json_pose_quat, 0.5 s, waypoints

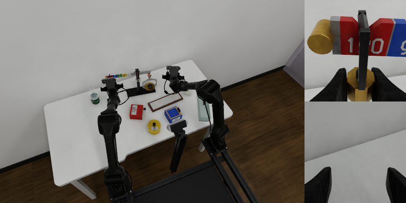R 517 -266 162, 84 -35 -42, -41 -91 -6, 50. L 613 139 159, 95 -16 -26, -16 -99 0, 22. Camera -316 243 1181, 53 -23 -81, -40 -92 0
{"right": {"position": [0.517, -0.266, 0.162], "rotation": [0.089, 0.821, -0.193, 0.530], "gripper": 0.050}, "left": {"position": [0.613, 0.139, 0.159], "rotation": [0.050, 0.792, -0.065, 0.605], "gripper": 0.022}}

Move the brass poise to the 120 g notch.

{"right": {"position": [0.516, -0.266, 0.162], "rotation": [0.090, 0.821, -0.192, 0.530]}, "left": {"position": [0.612, 0.138, 0.147], "rotation": [0.049, 0.790, -0.069, 0.607], "gripper": 0.040}}
